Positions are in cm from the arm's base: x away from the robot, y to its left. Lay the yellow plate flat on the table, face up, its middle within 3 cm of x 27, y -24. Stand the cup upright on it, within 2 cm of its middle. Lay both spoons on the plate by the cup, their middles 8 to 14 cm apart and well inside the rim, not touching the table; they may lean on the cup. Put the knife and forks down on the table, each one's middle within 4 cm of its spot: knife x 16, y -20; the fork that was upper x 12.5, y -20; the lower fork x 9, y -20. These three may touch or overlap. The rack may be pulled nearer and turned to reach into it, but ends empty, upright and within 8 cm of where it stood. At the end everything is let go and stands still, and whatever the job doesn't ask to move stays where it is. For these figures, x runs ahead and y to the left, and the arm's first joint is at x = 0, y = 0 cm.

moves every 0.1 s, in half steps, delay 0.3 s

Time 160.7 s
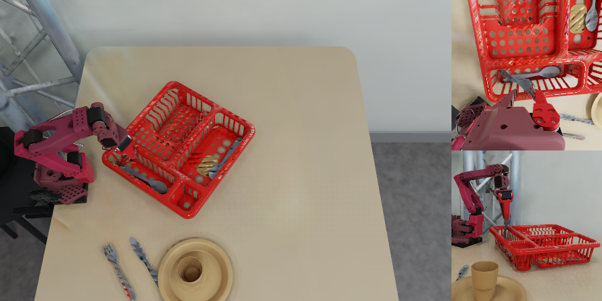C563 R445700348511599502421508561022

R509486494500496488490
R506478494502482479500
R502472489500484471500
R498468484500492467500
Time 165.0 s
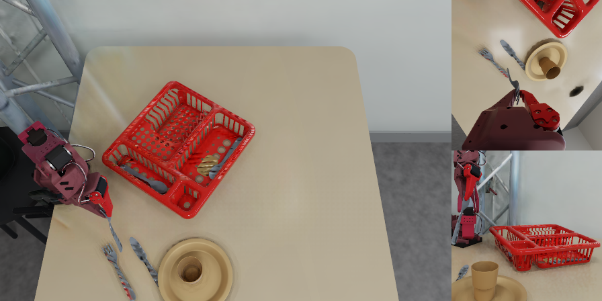C563 R444684305530590468405525482003

R481536490509470527499
R479534491508470524499
R478528493504470519499
R481524492501468517499
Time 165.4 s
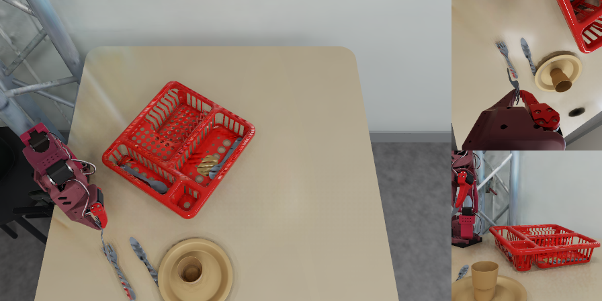C563 R440689302521594472409509460003

R483520493500468514499
R484518495498468513499
R484518495497468512499
R485516497497468512499
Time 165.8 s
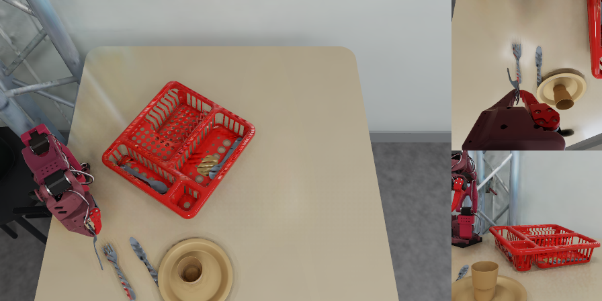C563 R437692300516595475419498441003

R485512497493468510499
R486510496490470508499
R488514497490470508499
R489514498490468508499
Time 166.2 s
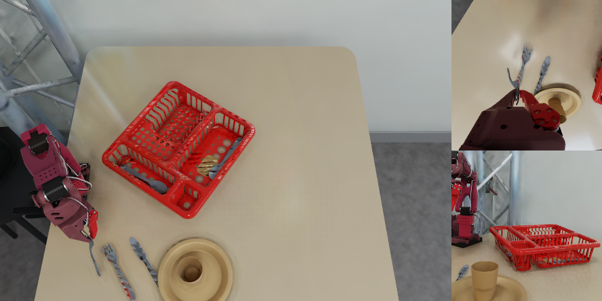C563 R433695299514596474440487421003

R490516501487470508499
R493516500486470507499
R492518502486472507499
R493518500484472506499
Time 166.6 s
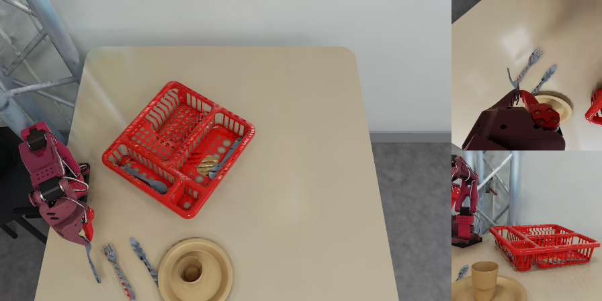C563 R432697298516594469459477412003

R496520502482472505499
R498520503480474506499
R498520503478474505499
R501522506478474505499
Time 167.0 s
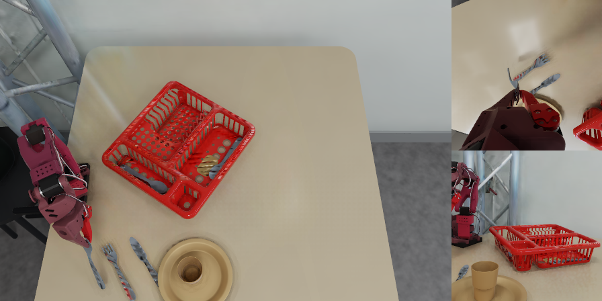C563 R431699298520589460480463409003

R502526508480472506499
R502530508478472507499
R502538508482478505499
R500544512488484504499
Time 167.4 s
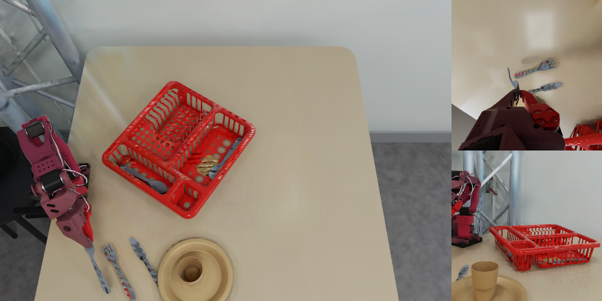C563 R430703298526582449499447415003

R500548512496492502499
R500550512
R498548513
R500542514506496502499
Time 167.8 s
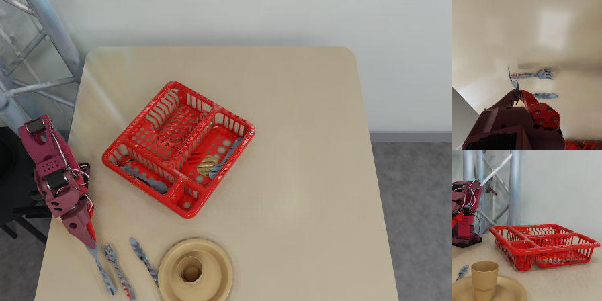C563 R430711299529576442508438422003

R500538514508496503499
R497532515509498504499
R496534517511498505499
R495536518513498506499
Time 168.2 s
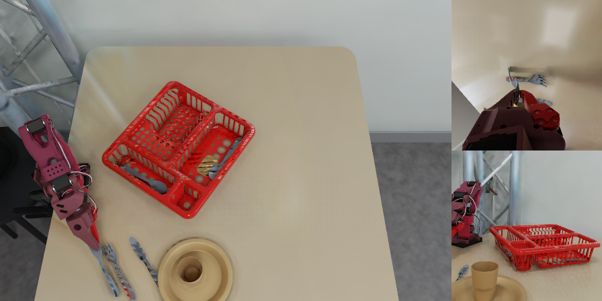C563 R430716299532572438507433426003

R495538523514498507499
R495540523514498507499
R493542522516498508499
R491544525518498509499
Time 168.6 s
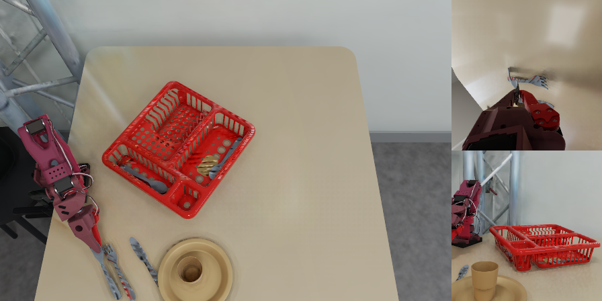C563 R430717298533569436506431428003

R490538529518498509499
R490534529519498510519
R489534528519498510519
R494522520514498507514
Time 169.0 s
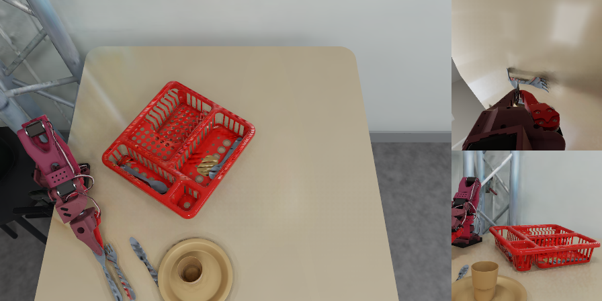C563 R431718297534567434505429430003

R498514513509498504500
R497514515509498504500
R498510511507498504500
R499506504
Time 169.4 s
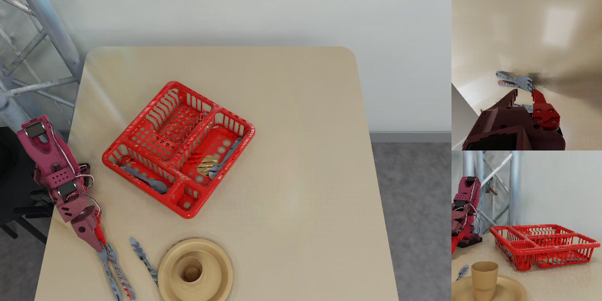C563 R430723300531574440509435424021

hold
hold
hold
hold
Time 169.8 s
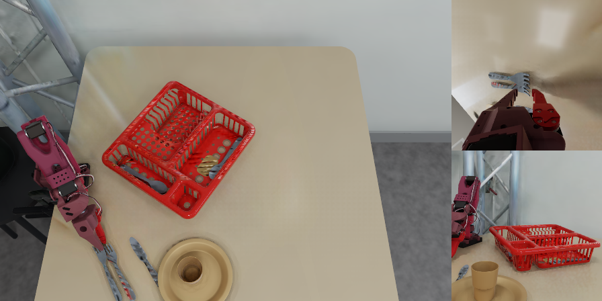C563 R429724301531576443510438422021

R499468504499502497500
R497438508499504494500
R513428499498512484500
R523440498507520478500
R524460499513522477500
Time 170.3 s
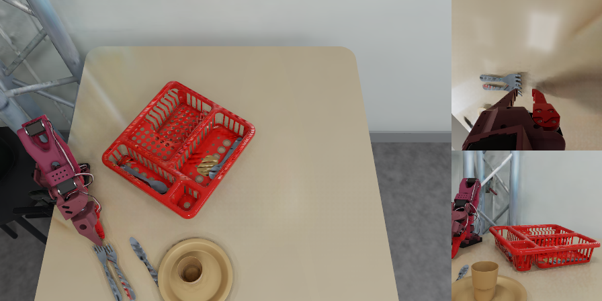C563 R428720305528581448510444418021

R526474500516522479500
R527482503521522483500
R527484503521524483500
R527482506520524484500
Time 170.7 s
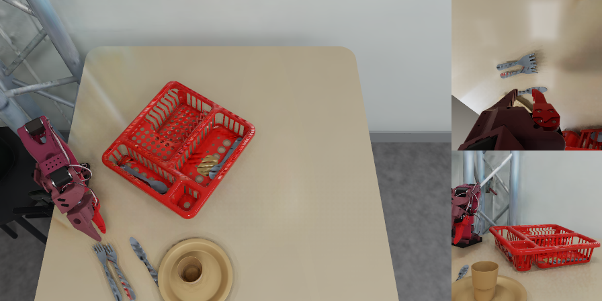C563 R433712304533580450489450414021

R526482508522524485500
R526482508522524485500
R527482510520524487500
R526482512522524488500
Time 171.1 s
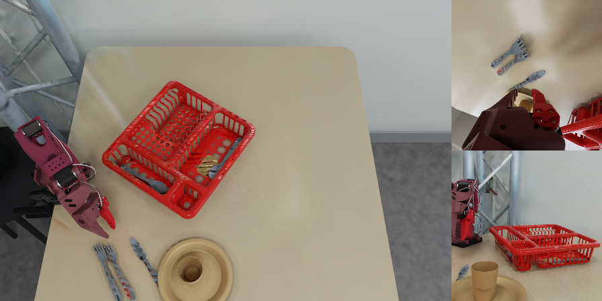C563 R439708306536584458465470411021

R526484515522526488500
R525486516523526491510
R523486515522526493510
R521488516522526493507
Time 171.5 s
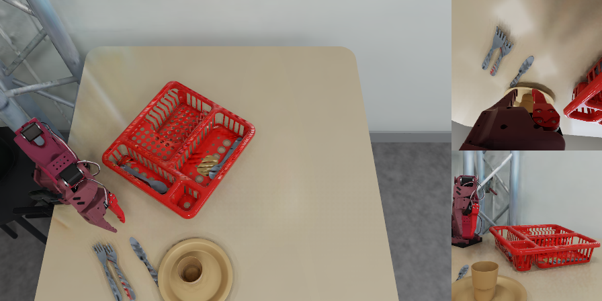C563 R445705309536587466447490416022

R520490518520528494500
R520490518522528495500
R520492518521528497500
R517494518520528499500
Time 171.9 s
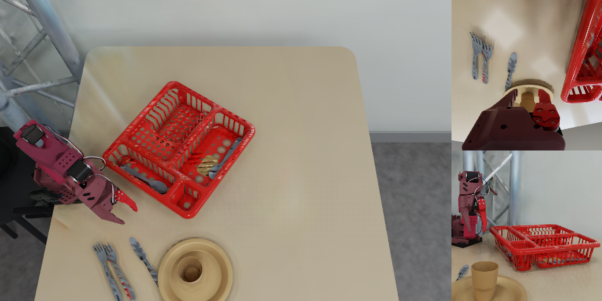C563 R449703313535590474432505427030

R516494520520530499500
R516494520519530500500
R516496520518530502500
R515498522518530502500
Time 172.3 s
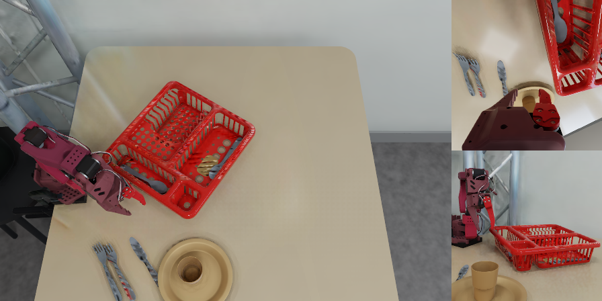C563 R452702317532593481418517445030

R513498520517530504500
R510500521516532505500
R512500522516532505500
R511502524514532507508
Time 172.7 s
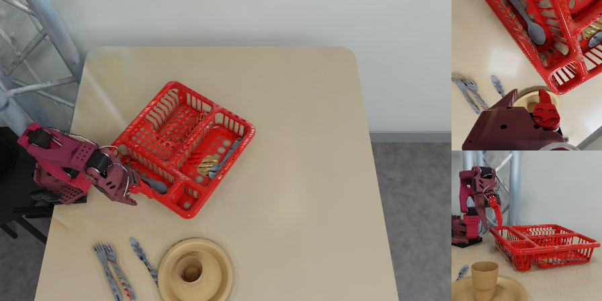C563 R455702321526596488408521468030

R509502523512532508508
R506504523512532508506
R506504523511532509500
R505504525510532511500
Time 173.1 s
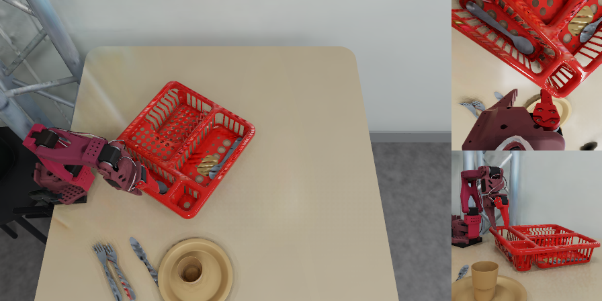C563 R457703326519598493402518494037

R503504524508534510500
R501504524505534511500
R502502523503532509500
R503500514501518506500
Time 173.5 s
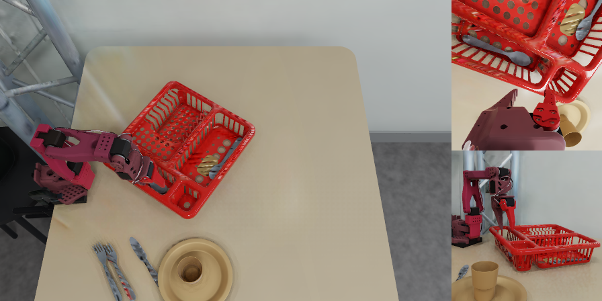C563 R458704332509600497403509524039

R502502511501514506500
R500502514500520507500
R500502514500520507500
R501500510499514504500
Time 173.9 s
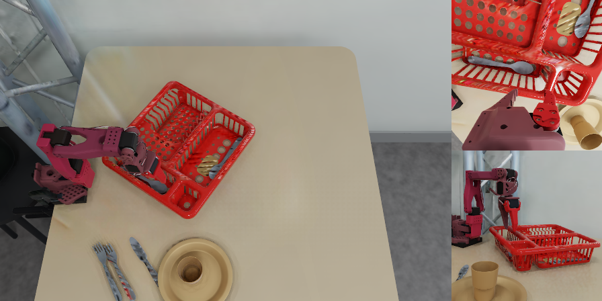C563 R458705336503600499408504540039

R501500510499514504500
R501500513499518504500
R501502510499514504500
R501500503499506502500
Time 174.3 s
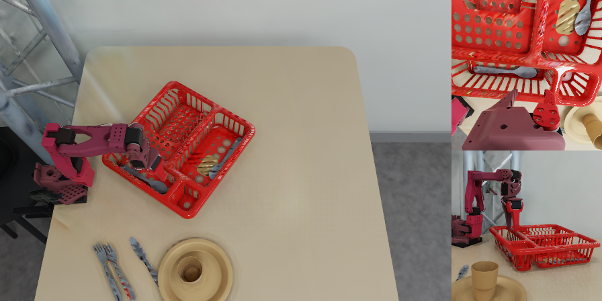C563 R458705338499600499413500549039

hold
hold
hold
R501514496501502510500
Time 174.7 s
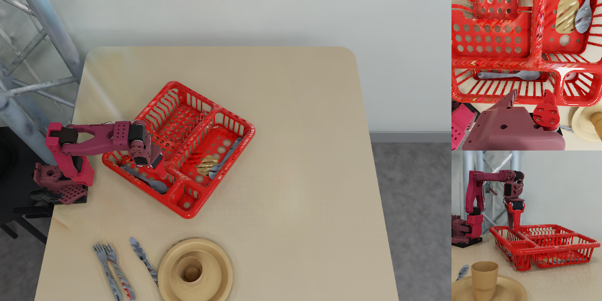C563 R458705340497600499416498554039

R497532491501502520500
R499546490500502522500
R504552491501500517500
R502556489501502510500
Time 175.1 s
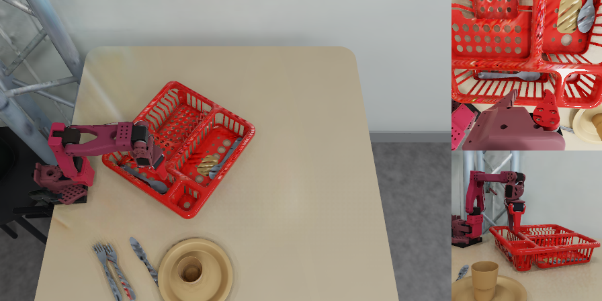C563 R457709339490599499416492554039

R499554490501502506500
R494546494
R494538494
R501518491500502500495
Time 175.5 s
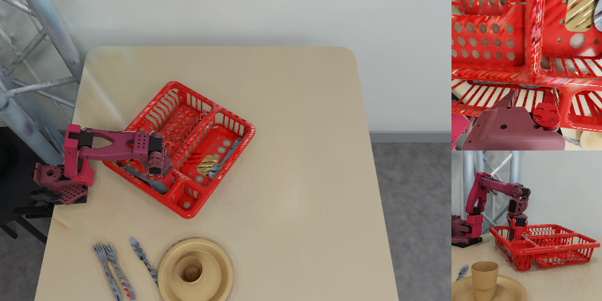C563 R458720339481598499417485554039

R505504489502502501495
R509500489500502500489
R508502491501502498491
R507504490500502500486
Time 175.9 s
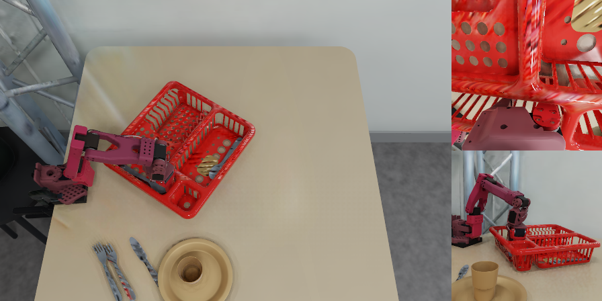C563 R458724338480598499418483554035

R507506490502502501490
R501504498500504500494
R494500506499504497500
R487492506498506499500
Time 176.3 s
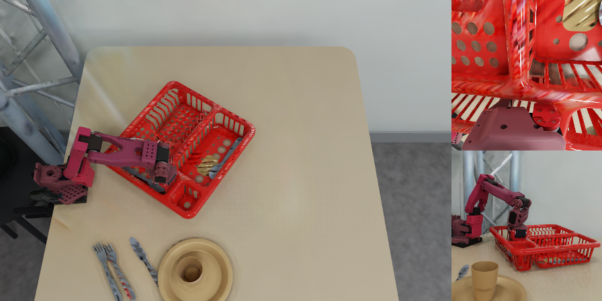C563 R460725337481598500418484555019

R481482507499506502500
R485474509498504499500
R489468510498504496500
R489464510498504496500
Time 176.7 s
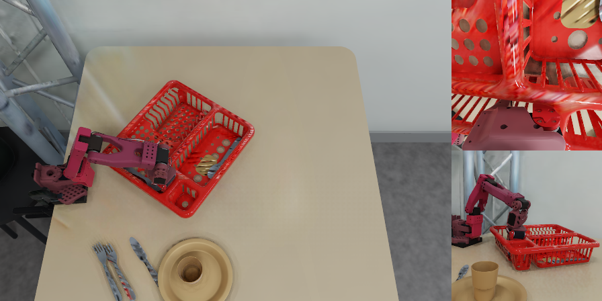C563 R458725338479598500420483558019

R486464510498504496500
R486462510
R485462512497504498500
R488460514498504496500
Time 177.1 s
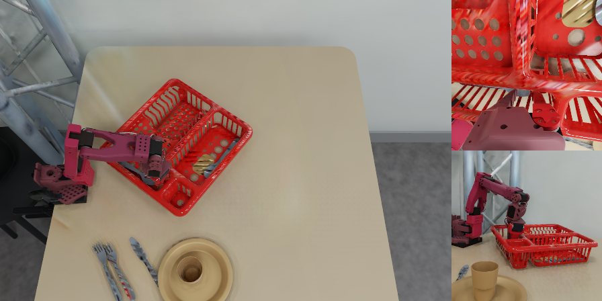C563 R455718340479598499422484561019

R491456513499500487500
R487458516499502480500
R482460517499504476500
R475464517502502475500
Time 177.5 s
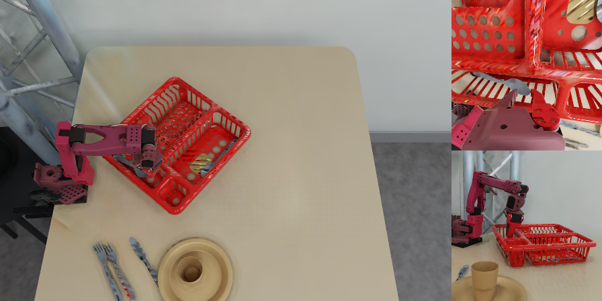C563 R452711343481598498423487562019

R475462517504502469500
R473466518506500468500
R475468520508498467500
R485480512507498478500
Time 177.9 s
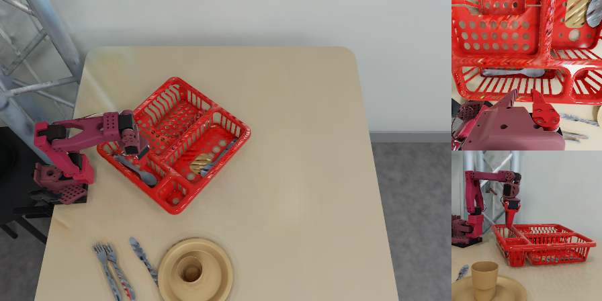C563 R448704346496600498423498564018

R496492502503500492500
R498496499
R498496499
R498496499
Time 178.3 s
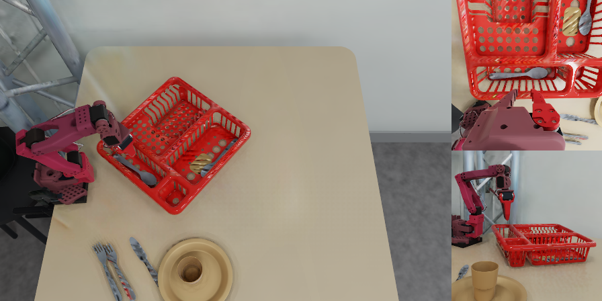C563 R445700349509600501423506563018

R498496499
hold
hold
hold
hold
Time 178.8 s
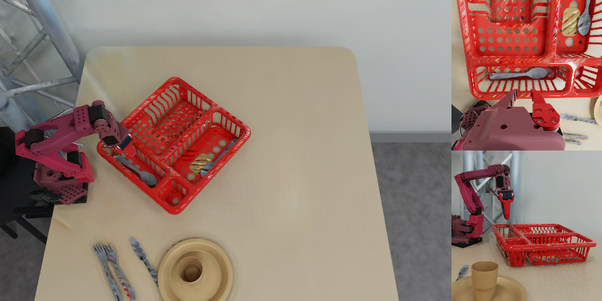C563 R445700349511599502423507563018

hold
R523512484499500502492
R546526470496502502492
R536524474497504505495
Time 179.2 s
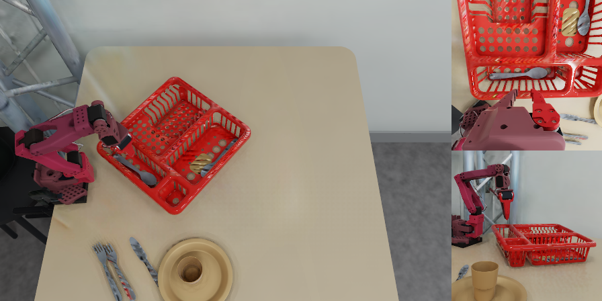C563 R445700348512599502423508563017

R530534477497500508489
R540548471497498505490
R536550471497498508500
R520558477498498511500
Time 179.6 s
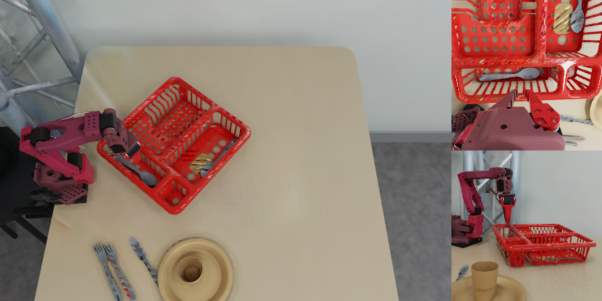C563 R451704344511599500424508564004

R511570483499500509500
R501548491500502507500
R514524483498498506500
R536514471499496502500
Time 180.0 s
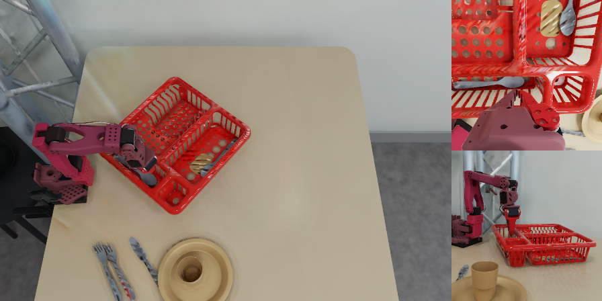C563 R458715340510600499423508563000

R541510470499490502500
R536508474499484504500
R534508477498486506500
R529508481499488504500
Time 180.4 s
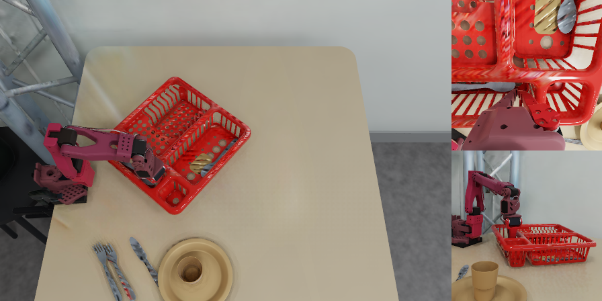C563 R463717336508600498419507558000

R525508483501490503500
R513510487
R502492497
R496474507499498504500
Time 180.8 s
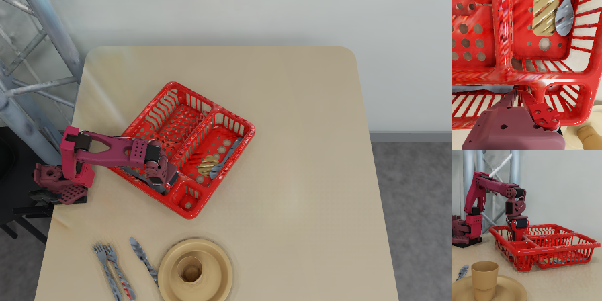C563 R469717333507600498414507550000

R498482503
R503498499
R504500498
R504500498
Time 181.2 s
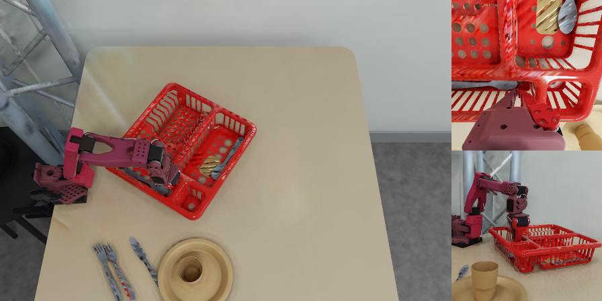C563 R468715333503600499414503550000

hold
R504500498
hold
hold
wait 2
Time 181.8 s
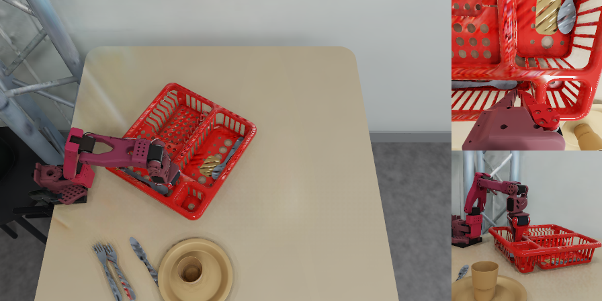C563 R468715333504600499414504550000

R487506506501502513514
R471508512503502524513
R461510515502502533531
R456512519502500537523
R473532511501500524513
